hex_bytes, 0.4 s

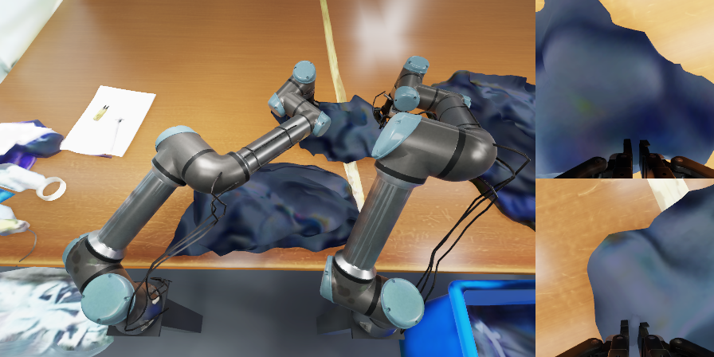R 510 909 808, -1 100 -1, -93 0 38, 12. L 173 889 892, 13 92 38, -94 -1 35, 10. Camera 1004, 1 86 51, 100 -1 0

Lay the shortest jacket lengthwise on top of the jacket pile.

8027F6806800800800FFC7FE7FD803800800800FFF
